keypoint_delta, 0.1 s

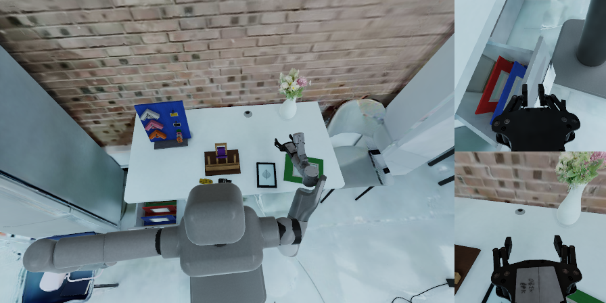R 271 1000 607, -28 28 92, 96 -1 29, 70. L -369 1218 198, 55 65 53, 44 32 -84, 18. Camera 1220, -1 88 47, 100 1 0

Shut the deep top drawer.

L505535471498491518487486521
